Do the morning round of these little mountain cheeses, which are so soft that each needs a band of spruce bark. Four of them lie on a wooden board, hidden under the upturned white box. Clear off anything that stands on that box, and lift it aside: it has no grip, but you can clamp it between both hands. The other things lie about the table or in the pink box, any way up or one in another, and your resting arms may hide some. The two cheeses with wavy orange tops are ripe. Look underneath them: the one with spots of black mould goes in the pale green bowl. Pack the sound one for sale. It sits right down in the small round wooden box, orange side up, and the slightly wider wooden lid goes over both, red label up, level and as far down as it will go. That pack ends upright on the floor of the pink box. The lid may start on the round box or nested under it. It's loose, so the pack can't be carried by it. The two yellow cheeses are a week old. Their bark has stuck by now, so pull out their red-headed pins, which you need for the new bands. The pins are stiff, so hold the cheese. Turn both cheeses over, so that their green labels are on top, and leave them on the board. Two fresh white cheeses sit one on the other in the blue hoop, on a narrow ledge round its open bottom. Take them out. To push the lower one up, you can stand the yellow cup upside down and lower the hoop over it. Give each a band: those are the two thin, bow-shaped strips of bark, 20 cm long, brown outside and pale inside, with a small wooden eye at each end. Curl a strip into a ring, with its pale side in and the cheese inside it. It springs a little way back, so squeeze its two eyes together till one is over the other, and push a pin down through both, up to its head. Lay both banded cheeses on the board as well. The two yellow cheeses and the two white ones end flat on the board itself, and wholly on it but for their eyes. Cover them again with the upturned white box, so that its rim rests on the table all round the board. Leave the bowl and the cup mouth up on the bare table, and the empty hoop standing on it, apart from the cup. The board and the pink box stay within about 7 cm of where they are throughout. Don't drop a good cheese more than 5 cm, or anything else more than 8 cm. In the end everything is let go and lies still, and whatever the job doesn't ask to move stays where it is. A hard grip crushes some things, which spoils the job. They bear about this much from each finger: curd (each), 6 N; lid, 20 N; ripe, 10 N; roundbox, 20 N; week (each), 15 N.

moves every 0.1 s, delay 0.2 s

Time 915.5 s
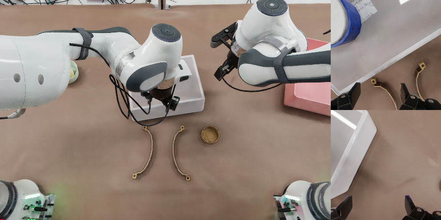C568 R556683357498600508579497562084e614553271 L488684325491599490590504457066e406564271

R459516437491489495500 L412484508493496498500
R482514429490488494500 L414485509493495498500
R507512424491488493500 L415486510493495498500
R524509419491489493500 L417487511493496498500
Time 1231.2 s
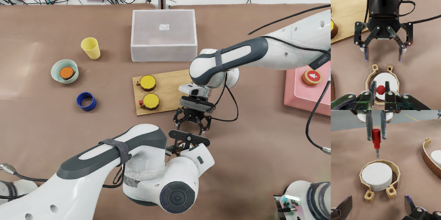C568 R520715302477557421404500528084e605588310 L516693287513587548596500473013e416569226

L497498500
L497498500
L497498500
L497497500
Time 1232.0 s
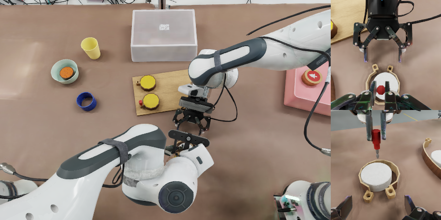C568 R519715301478557421404500527084e604588310 L516694287514587547596500472013e416569226

R500500497 L498496499
R499502493 L498496499
R499502490 L498496500
R499502487 L498496500
R500502490 L498497500
R501502492 L498498500
R502502495501501500488
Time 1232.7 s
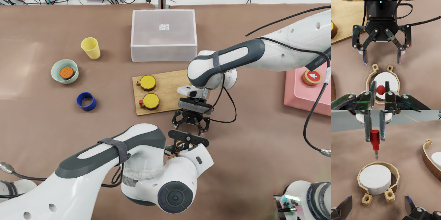C568 R518715300478556420404500527084e604589310 L515693287514587547596500472013e416569226

R503502496501501500488
R503502496501501500488
R503502496
R503502496
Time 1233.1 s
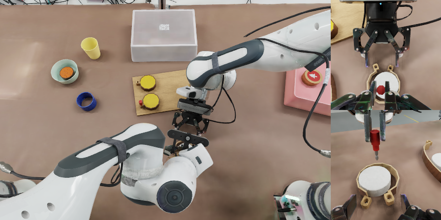C568 R518715299478556420404500526072e603589310 L515693287514587547596500472013e415568226

R503502496
R503501497
R503500497
R502498499
R502497500
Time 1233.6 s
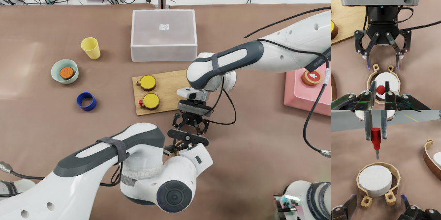C568 R518716298478557421404500527072e603589310 L515693287514587547596500472013e415568226

R501496501
R501496501501500500487 L501501502
R502496502501500500487 L502501505
R502495502501500500475 L503502509
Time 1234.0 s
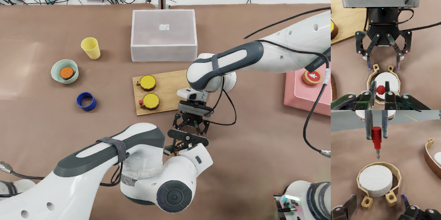C568 R518716298478557421404500527072e603589310 L515693287514587547596500472013e415568226

R502495503501500500486 L504503512
R502495503501500500488 L504504511
R502495503501500500486 L505504512
R502494503501500500487 L507505512
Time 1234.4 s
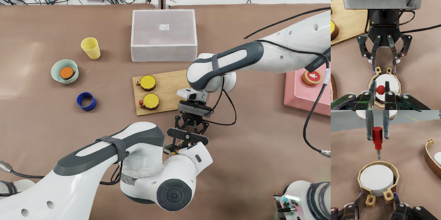C568 R518716298478557421404500527047e603589310 L515693288514587547596500473013e415568227

R502494504501500500488 L508505512
R502494504501500500464 L510506511
R502494503501500500466 L511506510
R502494503501500500465 L512506508
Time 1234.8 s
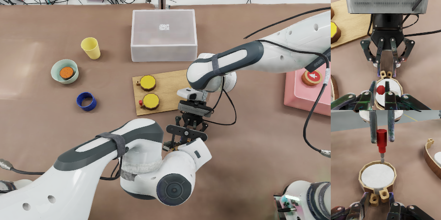C568 R518716298478557421404500527034e603589310 L514693291513587548596500473013e416568228

R502494503501500500476 L512506505
R502495503501500500485 L512506504
R502495503501500500485 L512506503
R502495503501500500485 L512506503
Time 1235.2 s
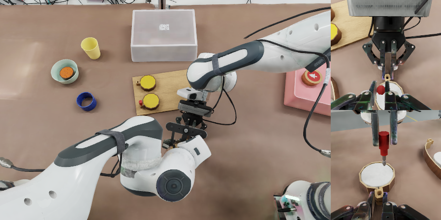C568 R518716298478557421404500527014e603589310 L514693292513587547596500473013e416568228

R502495502 L512506503
R502495502 L512506503
R502495502 L511506504
R502495502 L508505504
R502495501 L505505502
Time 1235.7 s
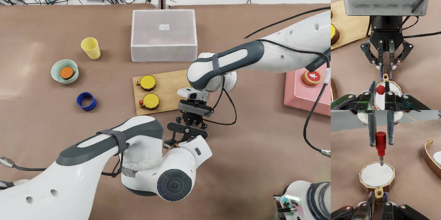C568 R518716299478557421404500527014e603588310 L515693293514587547596500472013e417569229

R502495501 L503503500
R502496500 L502502499
R502496499 L502501499
R502496499 L502501499
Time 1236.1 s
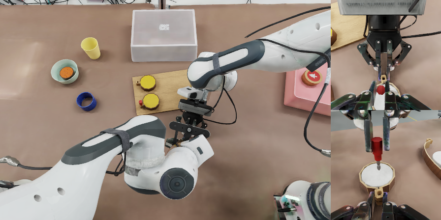C568 R518716299477557421404500528014e604588310 L516694293514587547596500472013e418570229

R502496499 L501501499
R502496499
R502496499 L501502499
R502497499
R502497498
R502499498
R502500498
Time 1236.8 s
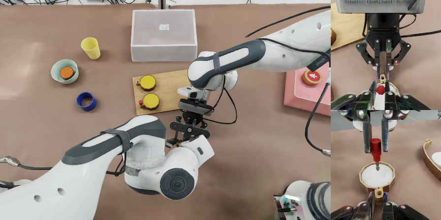C568 R518715299477557421404500528014e604588310 L517694293514587547596500472013e418570229

R502500499
R502500499
R502500499
R502500499
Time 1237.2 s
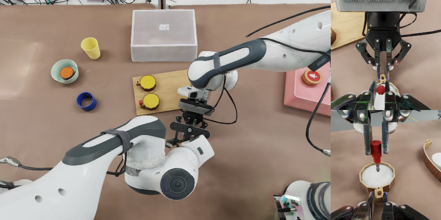C568 R518715299477557421404499527014e604587310 L517694293514587547596500472013e418570229

R502500499
R502500499
hold
hold
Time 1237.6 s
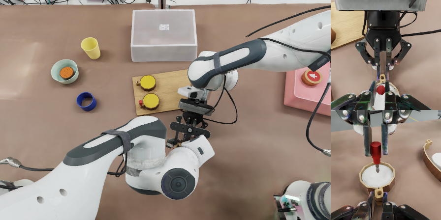C568 R519715299477557421404500527014e604587310 L517695293514587547596500472013e419570229

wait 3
L501501504
L502503509
L504505514
L505507517
L506508517
L505507513
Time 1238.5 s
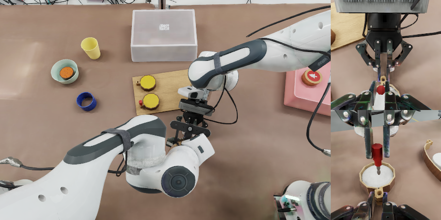C568 R519715299477557421404500527014e604587309 L517695295514587547596500472013e419571230

L505508510
L504508507
L504509506
L503510505
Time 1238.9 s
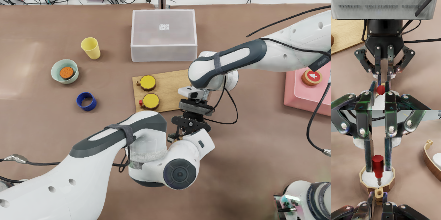C568 R519715299477557421404500527014e604587309 L518697298514587547596500472013e421573231

L503510504
L502508503
L502505503
L502503502
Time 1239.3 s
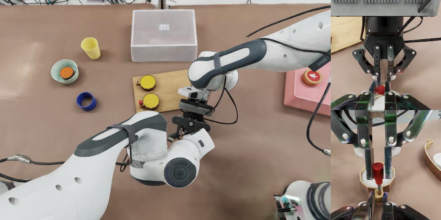C568 R519715299478557421404500527014e604587309 L518699299514587547596500472013e423574231

L502501502
L502501502
L501501502
L501501502
L501501502
L501501502
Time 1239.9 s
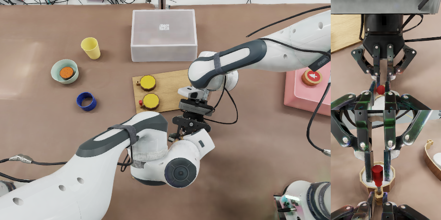C568 R519715299478557421404500527014e604587309 L519700299514587547596500472013e423575231

hold
hold
hold
hold
hold
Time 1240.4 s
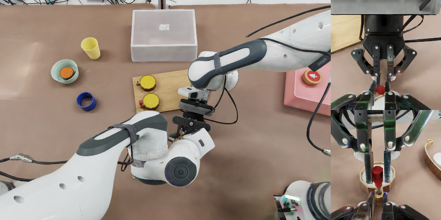C568 R519715299478557421404500527014e604587309 L519700300514587547596500472013e423575232

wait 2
L500500497
L500500495
L500500495
L499500496
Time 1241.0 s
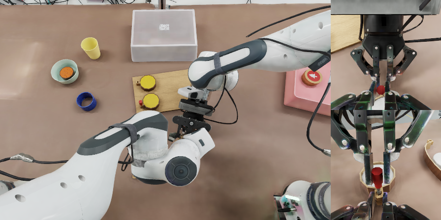C568 R519715299478557421404500527014e604587309 L519700300514587547596500472013e423575232

L499499498
L499499498
L499499498
L499499498
L499499498
L499499498
L499499498
L499499498
L499499498
L499499498
L499500498
L498500499
R498501501 L498500499
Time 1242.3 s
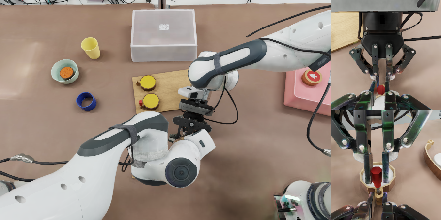C568 R519715299478557421404500527014e604587309 L519700299514587547596500472013e423575232

R498501501 L498500499
R498501501 L498500499
R498501501 L498500499
R498501501 L498500499
R498501501 L498500499
R498501501
R498501501
R498501501
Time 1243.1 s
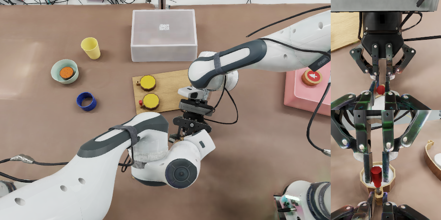C568 R519715299478557421404500527014e604587309 L519700299514587547596500472013e423575231

R498501501
R498501501
R498501501
R499501501
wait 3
L499500498
L499500497
L499500497
L499500497
L499500498
L499500498
L499502498
L499503498
L499505498
L499507498
L499509498
L500511498
L500514498
L500516498
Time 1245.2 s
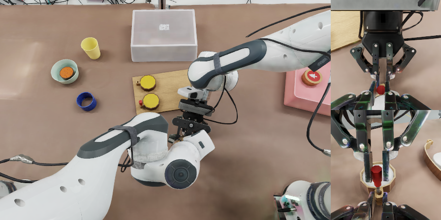C568 R519715299478558421404500527014e604587309 L519701299514587548596500472013e423575231

L500516498
L500518498
R501498500 L500519498
R501498500 L501516498
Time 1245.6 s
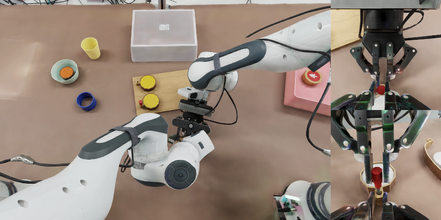C568 R519715299477558421404500527014e604587310 L519702299513587548596500472013e424576231

R501498500 L501514498
R501498500 L501511498
R501498500 L501509498
R501498500 L501509498
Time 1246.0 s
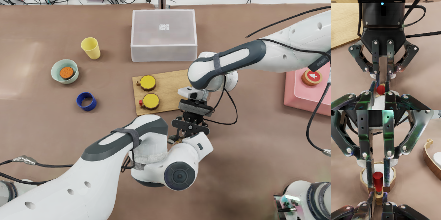C568 R519715299477558421404500527014e604588310 L518704299514586548596500472013e425577230

R501498500 L501509498
R501498500 L501509498
R501498500 L501508498
L501508498
L501505499
L501502500
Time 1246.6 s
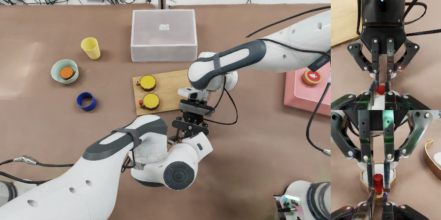C568 R519715299478557421404500527014e604588310 L519705298514587548596500472013e425578231

R500499501
R500499501
L501503500
L501505500
L501507500
R500499501 L500508500
R500498501500500500522 L500510499
R499498501500500500522 L500512499
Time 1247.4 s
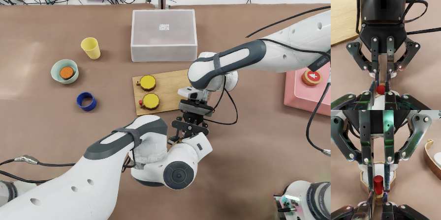C568 R519715299478557421404500527014e604587310 L519706298514587547596500472013e426578231

R499498501500500500522 L500511499
R500499499500500500514 L501508502
R501502495 L500508503500499501519
R502504492 L500508503500499501519
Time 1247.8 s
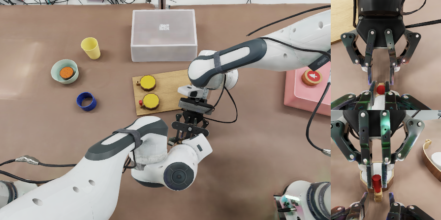C568 R518714300477558421404499527035e604587310 L519707298514587547596500471013e426578231

R501504491 L500508503500499501519
R501504491 L501505505501499501511
R501504491 L503497510
R501504491 L504494511
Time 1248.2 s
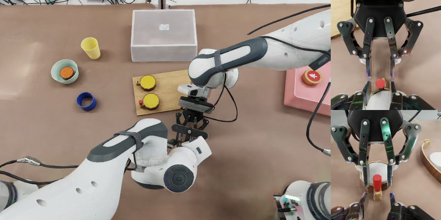C568 R518714301477558422404499528036e604587310 L518711295513588546596501472032e427579231

R501504491 L504494511
R501504491 L503494511
R501505492 L503494511
R501504493 L503494511
R499504496 L503494511
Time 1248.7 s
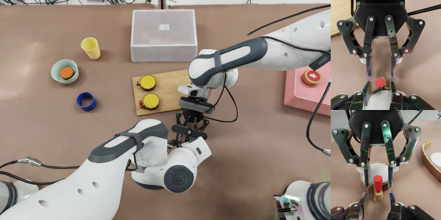C568 R519714300477557421404500527036e604587310 L518711295513588546596501472031e427580231

R499500502 L503494511
R500497508 L504494511
R504490520502501499500 L504494509
R508483531503502499500 L504494505
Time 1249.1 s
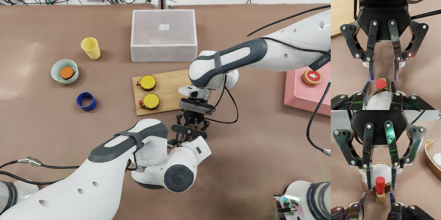C568 R519714299478557421404500527036e605587309 L518710296513588546596501472031e427580231

R517475545509505496540 L503491502
R525470554514508493540 L502487501
R533467558522513488540 L502475500498501500500
R540467558529516484536 L501464498495501501500
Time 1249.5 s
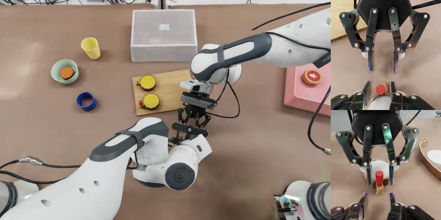C568 R522710309475561425405500532048e606582306 L518710298513587547596501473031e427580231

R547467556533517481523 L496461480488500503540
R552467554535517480511 L491462463480501505540
R552470550533515481500 L488478454476501505540
R548473547530513483500 L488493454475502505540
